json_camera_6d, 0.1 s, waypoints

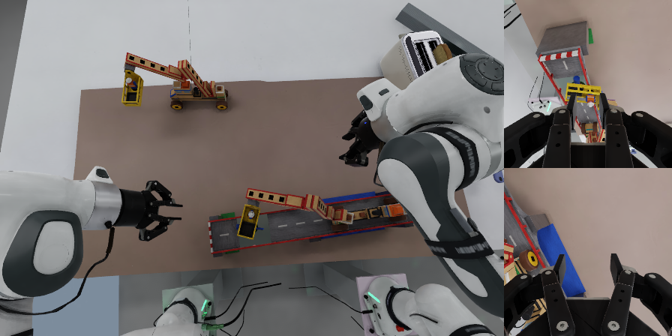R 253 -54 628, -14 20 97, 25 -94 23, 56. L -193 113 593, 50 22 84, 4 -97 23, 29. Camera 934, 1 -23 -97
{"right": {"position": [0.253, -0.054, 0.628], "rotation": [-0.959, -0.272, -0.077, 0.249, -0.941, 0.229], "gripper": 0.056}, "left": {"position": [-0.193, 0.113, 0.593], "rotation": [-0.865, 0.079, 0.496, 0.044, -0.972, 0.231], "gripper": 0.029}}

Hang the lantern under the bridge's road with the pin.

{"right": {"position": [0.264, -0.058, 0.630], "rotation": [-0.962, -0.266, -0.064, 0.247, -0.944, 0.220], "gripper": 0.056}, "left": {"position": [-0.193, 0.113, 0.593], "rotation": [-0.864, 0.076, 0.497, 0.045, -0.973, 0.227], "gripper": 0.029}}
